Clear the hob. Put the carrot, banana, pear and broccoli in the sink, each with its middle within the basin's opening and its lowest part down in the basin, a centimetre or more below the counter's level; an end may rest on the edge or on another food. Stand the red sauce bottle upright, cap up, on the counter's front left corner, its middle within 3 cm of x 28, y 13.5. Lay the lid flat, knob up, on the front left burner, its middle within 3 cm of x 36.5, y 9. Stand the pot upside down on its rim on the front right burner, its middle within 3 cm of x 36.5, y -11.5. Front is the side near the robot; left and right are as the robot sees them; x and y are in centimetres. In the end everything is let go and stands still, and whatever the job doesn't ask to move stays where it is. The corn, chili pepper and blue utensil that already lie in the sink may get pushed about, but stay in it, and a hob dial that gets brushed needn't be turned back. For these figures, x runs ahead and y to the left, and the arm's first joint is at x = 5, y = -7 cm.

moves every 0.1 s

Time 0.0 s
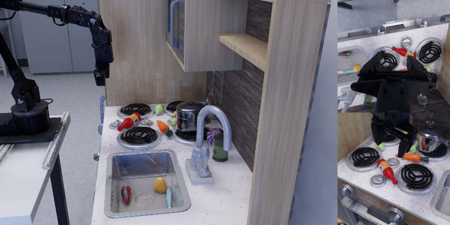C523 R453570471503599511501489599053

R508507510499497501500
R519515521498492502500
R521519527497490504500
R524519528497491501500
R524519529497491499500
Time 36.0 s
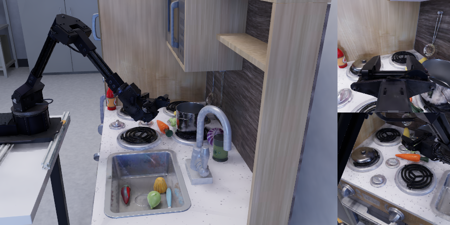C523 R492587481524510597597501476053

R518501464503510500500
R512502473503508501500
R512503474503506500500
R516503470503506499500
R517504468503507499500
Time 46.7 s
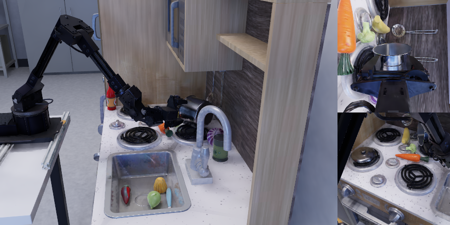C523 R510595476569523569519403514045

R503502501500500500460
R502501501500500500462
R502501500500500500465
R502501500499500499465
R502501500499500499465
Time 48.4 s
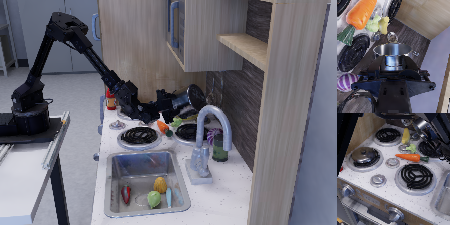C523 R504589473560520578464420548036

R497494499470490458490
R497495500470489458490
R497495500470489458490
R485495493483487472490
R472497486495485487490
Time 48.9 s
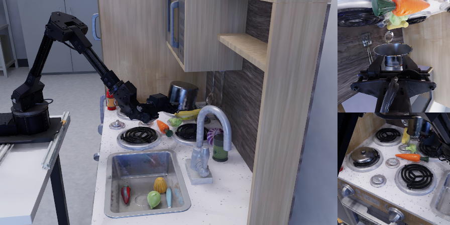C523 R500589473553518583418486556036

R469504478500488492490
R470510474502490494490
R471511477503490496490
R471513478504490497490
R471512478505490495490
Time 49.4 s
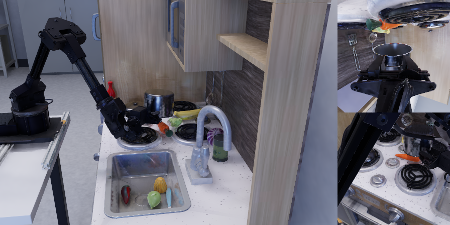C523 R485593464535512593407494536036

R474512479506491496490
R478512480506491496490
R480511482506492495490
R482510486505493496490
R488505490504496498490
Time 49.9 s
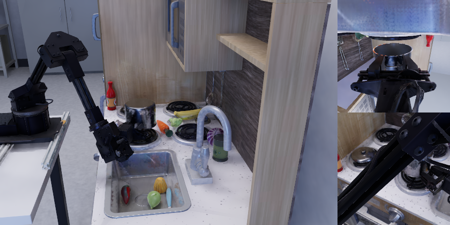C523 R476600457522502598402498522036

R494506494
R497508496
R497509497
R497507497
R497506497
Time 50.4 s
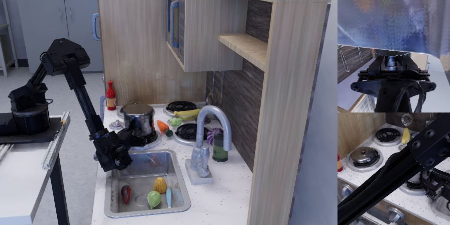C523 R475604456521501598402498521036

R497506497
R498503498
R498503498
R499504498
R499503498500501499518
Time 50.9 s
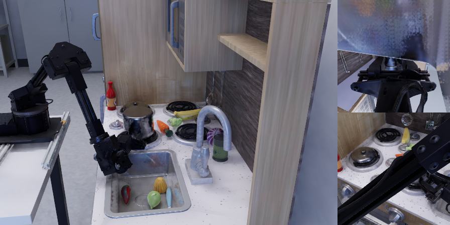C523 R475606456521500598402499521037

R498501498500501500518
R497500498500500500515
R498500498
R498500498
R498499498
R498500499
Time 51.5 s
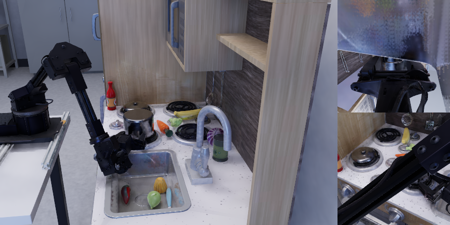C523 R475606456521500598402499521053

R498500499
R498500499
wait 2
R499489496493499505500
R499478492486498509500
R500472493482499508500
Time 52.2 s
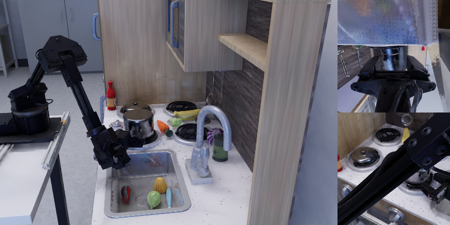C523 R473603453518512598402493519053

R502470498481498507500
R502471502481499507500
R502471504481499505500
R503472507481499504500
R505473508480500504500
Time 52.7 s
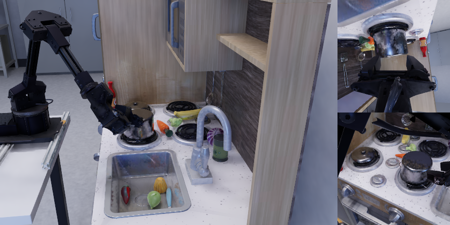C523 R473591451514547587404486523053

R507476512480499504500
R509477515480499503500
R513481520480499503500
R516483522480499502500
R521487528480498501500
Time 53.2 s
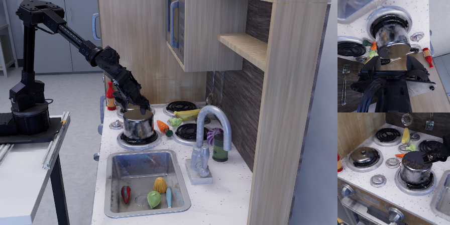C523 R477584457508576565406484531053

R525489533480498500500
R526493536481499499500
R526495538483500497500
R518496529489499497500
R517501528490501497500
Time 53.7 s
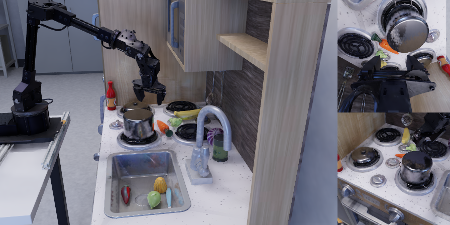C523 R488584468509592539408493537053

R521507530487506497500
R518505528491503497500
R516512530493502498500
R518520527490507498500
R517522528491506498500
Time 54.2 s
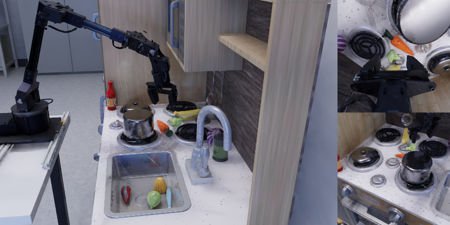C523 R497590477516597517414506551053

R509512523496501499500
R507510519498500498500
R509511516497503497500
R508512516497503498500
R506511516498502498500
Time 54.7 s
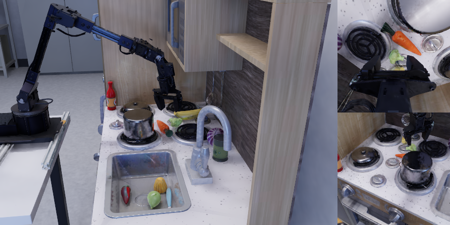C523 R501596482519598509417511555053

R506508514498501498500
R505505513499501498500
R504505512499501498500
R504505512
R504504512500501498500
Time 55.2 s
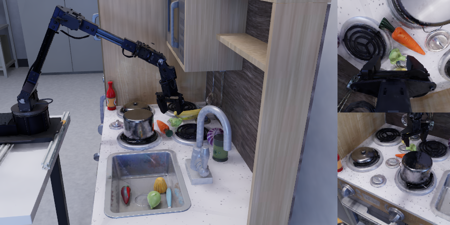C523 R503600484521598505419514557053

R504505511499501498500
R503502510
R502500509
R502499508
R502498508
R502498507
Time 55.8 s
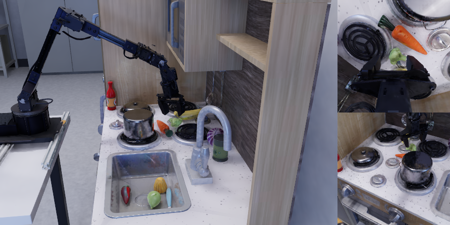C523 R503601485522598503420516557053

R501498507
R501499505
R501499503
hold
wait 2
R501509501
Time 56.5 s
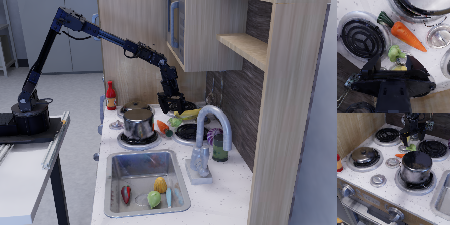C523 R504601486523597504420517557053

R501516501
R500518501
R499512501
R498511501
R498510500
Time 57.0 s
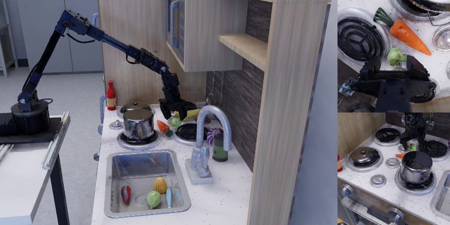C523 R505606487524597504420517557053

R498511499
R498510500
R498510500
R498507500
R498506500
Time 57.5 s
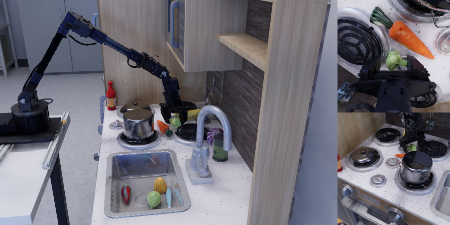C523 R506610487524597504420517557053

R498506500
R498505500500501501460
R498503500500501501460
R498502499500500501460
R498502497500500501460
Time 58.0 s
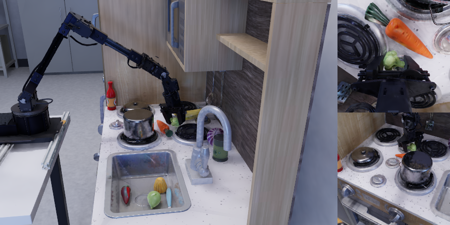C523 R505611489524597504420517557041

R498502498500500501460
R499501498
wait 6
R498477496499498497490
R498453492499495492490
R493449477499497492490
R489451465498501493490
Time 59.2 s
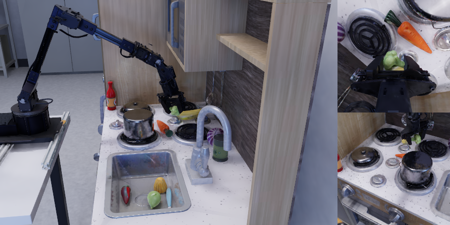C523 R504597483532595504420525554041

R484461455497504496490
R483466453497504496490
R484476457498505498490
R485488461498506501490
R485494463498505502490
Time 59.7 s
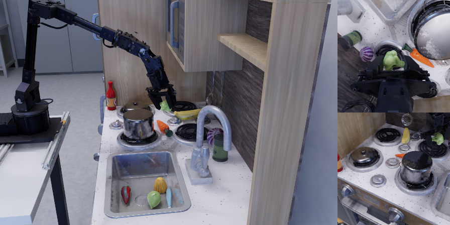C523 R497587462535594498425529559041

R490496478499503501490
R489501478499503503490
R487507472498503505490
R485510467499504506490
R489506477499502504490
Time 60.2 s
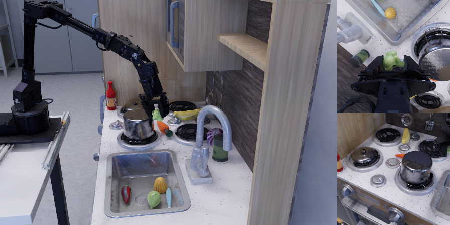C523 R493587448531595493427528562041

R489508478500503504490
R487513474500504506490
R485517469501505508490
R489512479501503506490
R490512479501503505490
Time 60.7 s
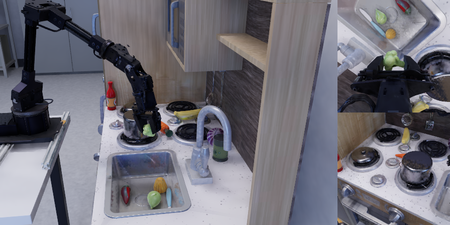C523 R487593437523597492429522566041

R488514474501503506490
R486517470502505507490
R492510479501504504490
R493511480501502504490
R491514475501501505490
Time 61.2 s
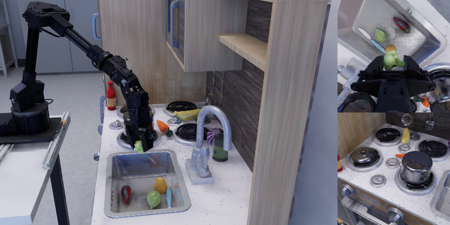C523 R482600426514599493430515570041

R489519470502503506490
R492513480502503504490
R495517484502501504490
R496524483503499506490
R495530482503500507490
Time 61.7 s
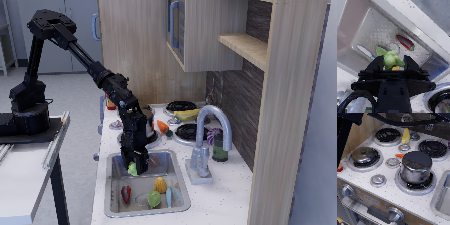C523 R479610415506600496431507572041

R495520488502501504490
R498517494502499503490
R501518498501498502490
R501520498501498502490
R500518498501498502490
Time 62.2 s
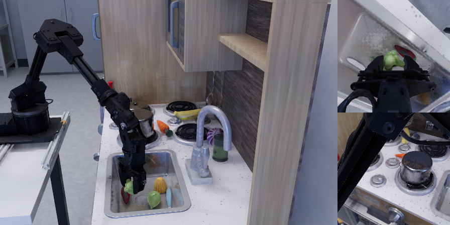C523 R477620413499600501430499572041

R501513498
R502508498
R502506498
R502506498
R502507499
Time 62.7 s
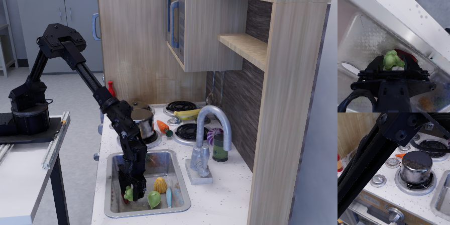C523 R477624413498600501430498572041

R502507498
R502507499
R503504499
R503501498500499500514
R502501499500499500510
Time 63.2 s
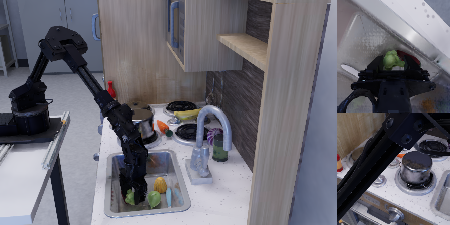C523 R478626413499600501430499572046

R501501500500499500508
hold
hold
hold
hold
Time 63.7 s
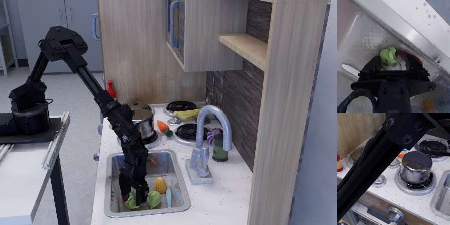C523 R478626412499600501430499571050

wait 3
R500476501499499500500
R500452501497499499500
R504441508494495496500
R507439516491492494500
R507456527493490497500
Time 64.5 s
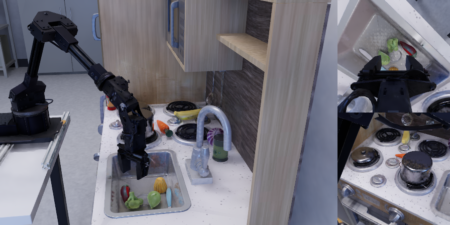C523 R479606414504600492425508565050

R510470534495488500500
R509477536496488501500
R506485526497492500500
R506485526497492500500
R506484531497490500500
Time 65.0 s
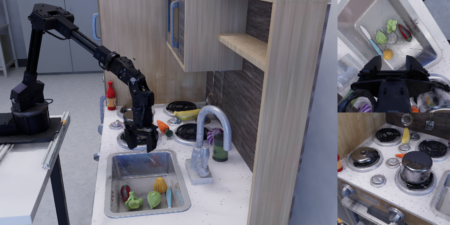C523 R484598427505599487415511551050

R507482536496488499500
R505486527497492499500
R505487527497492500500
R505486531496490500500
R508483537496488499500
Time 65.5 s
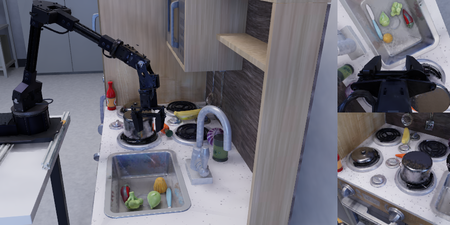C523 R488592441508598482407514535050

R505487528498491499500
R505489527497491499500
R507488532496489500500
R509486538496488499500
R507489528497492498500
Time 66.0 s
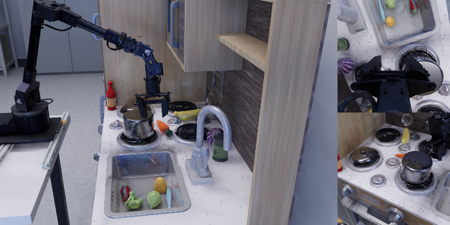C523 R490589455510597478402514517050

R507494527497492499500
R508499533497490500500
R509501538497489500500
R506501529498492500500
R505507527497493502500
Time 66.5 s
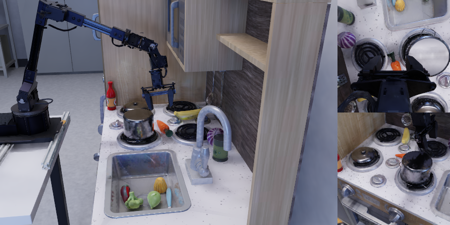C523 R494589468514596476401515501050

R506510530495491503500
R506513532495491503500
R503510527497493503500
R499511518497495504500
R497512513497496504500
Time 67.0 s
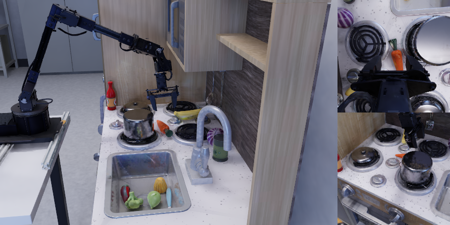C523 R496595479512595471401509489050

R496513511497497504500
R497510509497498503500
R498507508498498502500
R498505506498499502500
R498504506498499502500
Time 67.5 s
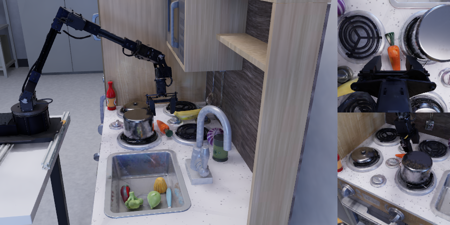C523 R495600482507594468401503485050

R498504506
R498504506498499501500
R498504505
R498502504
R500499503
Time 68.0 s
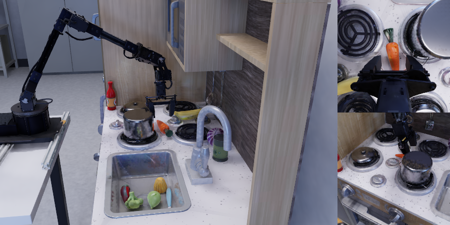C523 R495602483506594467401500484050

R500497501
R500498501
R500497502
R500498502
R500498502
R500498501
hold
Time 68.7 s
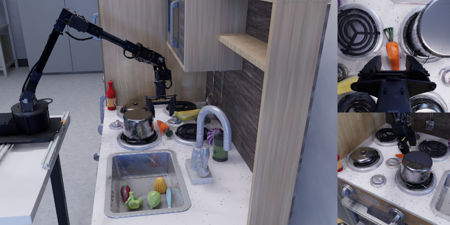C523 R494602484506594466401500484050

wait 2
R500508498500499500500
R500515496
R499517495
R500514496
R498513496
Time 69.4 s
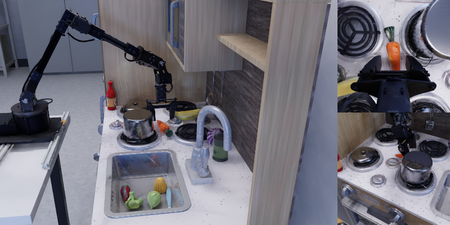C523 R495605483507594466402500483050

R498513495
R498513495
R498513494
R498512494
R498510495
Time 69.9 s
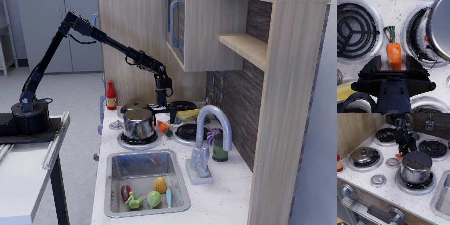C523 R495609483507594466402501482050

R497509496
R497509496
R498507496500500501460
R498506496500500501460
R498505497500500501465
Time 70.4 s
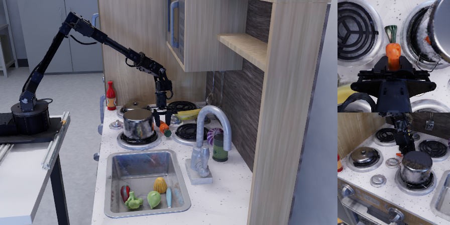C523 R495611482506594465402500482020

R498505497501501501480
R498504497501501501481
R498504498500500501482
R498504498500500501482
R498503498
R499502498
R499502498
R499502499
R499502499
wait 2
R500476500501502496490
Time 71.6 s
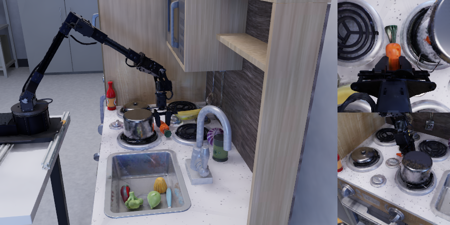C523 R495611482506594466402500483019

R500452500503505491490
R500442491503509489490
R503435484504512486490
R500452475503513491490
R498467470502514494490
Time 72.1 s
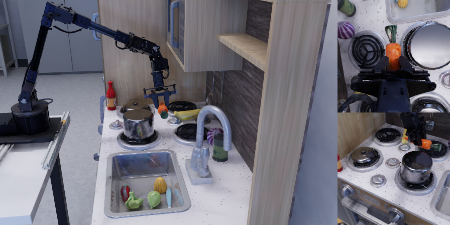C523 R495591473515594468401515499019

R497476470501514496490
R497481468501514498490
R497484467501515498490
R498485468501514498490
R498491468501514499490
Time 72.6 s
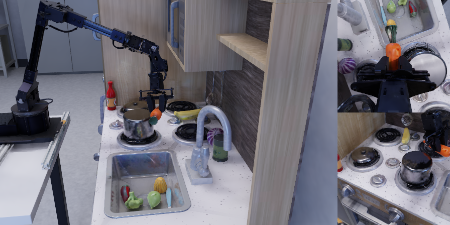C523 R492588456506594466404514523019

R499496467501515499490
R500497469500514499490
R499500469500514501490
R499504468501514502490
R500502471501513501490
